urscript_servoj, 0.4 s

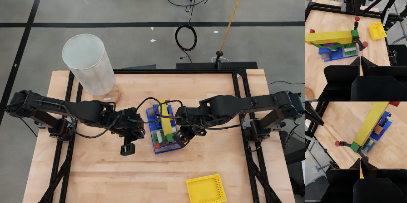R joints 8 94 91 -66 -2 53, -51 -96 233, -7 35 -94, 70 -65 -30, 0. L joints -7 86 74 -41 0 -11, -63 71 229, -10 -60 -79, -99 -1 13, 0. Camera -271 15 1049, 40 1 -92, 1 -100 -1
servoj([0.1395, 1.6332, 1.5859, -1.1533, -0.0376, 0.9247]) # right
rq_move(255) # right
servoj([-0.1298, 1.4958, 1.2942, -0.7229, 0.0065, -0.1941]) # left
rq_move(255) # left

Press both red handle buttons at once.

servoj([0.1457, 1.5846, 1.5225, -1.0992, -0.0385, 0.7512]) # right
servoj([-0.1595, 1.7250, 1.5908, -0.8618, -0.0008, -0.0603]) # left
